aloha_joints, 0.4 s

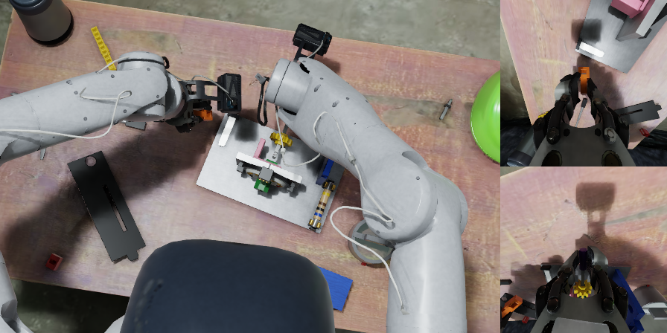R joints 2 -93 -50 -48 76 40 18, 534 -65 74, 26 -4 -96, -21 -98 -1, 14. L joints -2 -58 28 -81 23 -23 -34, 452 130 117, 11 -27 -96, -98 -17 -7, 11. Camera 181 -15 1303, 15 2 -99, 15 -99 0
[-0.027, -1.012, 0.489, -1.409, 0.397, -0.398, -0.588, 0.09, 0.031, -1.623, -0.868, -0.839, 1.318, 0.691, 0.318, 0.12]

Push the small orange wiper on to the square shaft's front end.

[-0.059, -1.038, 0.477, -1.462, 0.492, -0.504, -0.630, 0.00, 0.031, -1.624, -0.868, -0.839, 1.318, 0.691, 0.318, 0.00]
